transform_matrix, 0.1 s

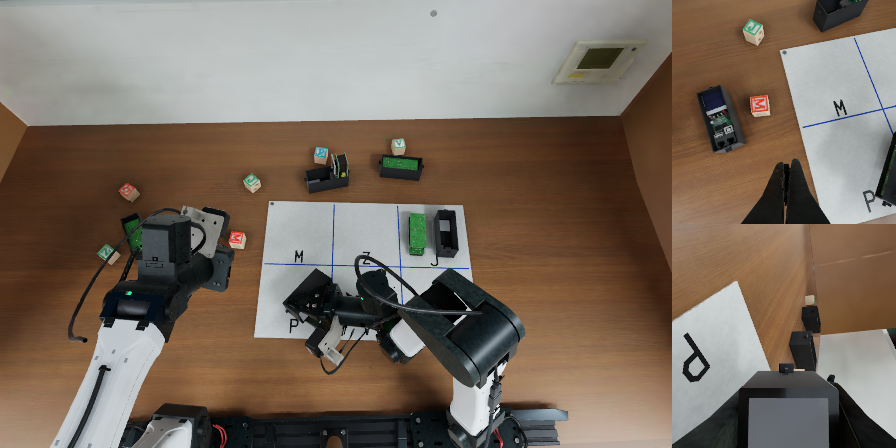R 233 63 65, 19 94 -28, 24 23 94, 40. L 301 194 188, 62 -17 -77, -26 -97 1, 0. Camera -6 -3 899, 45 -2 -89, -3 -100 0
right matrix: -0.953 0.238 0.187 0.233 0.243 0.233 0.942 0.063 0.181 0.943 -0.280 0.065; gripper: 0.040
left matrix: 0.744 -0.257 0.617 0.301 -0.191 -0.966 -0.173 0.194 0.640 0.011 -0.768 0.188; gripper: 0.000

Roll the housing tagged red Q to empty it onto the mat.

right matrix: -0.950 0.248 0.188 0.238 0.249 0.246 0.937 0.060 0.186 0.937 -0.296 0.056; gripper: 0.026
left matrix: 0.739 -0.248 0.626 0.307 -0.193 -0.969 -0.156 0.196 0.645 -0.005 -0.764 0.195
